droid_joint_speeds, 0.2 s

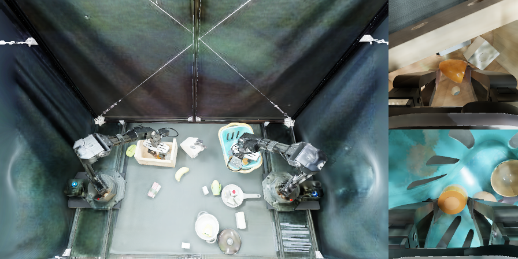R joints -44 4 37 2 65 -98, 163 -289 47, -21 -20 -96, 56 78 -28, 35. L joints 44 13 29 -18 55 -10, 180 197 31, -25 -12 -96, -41 -89 22, 37. Camera -230 7 1225, 44 -1 -90, 1 -100 1

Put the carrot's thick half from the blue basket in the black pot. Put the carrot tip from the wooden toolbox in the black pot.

[-0.01, -0.25, -0.25, 0.00, 0.50, 0.01, 1.00, 0.04, -0.16, -0.31, 0.09, 0.47, -0.13, 1.00]
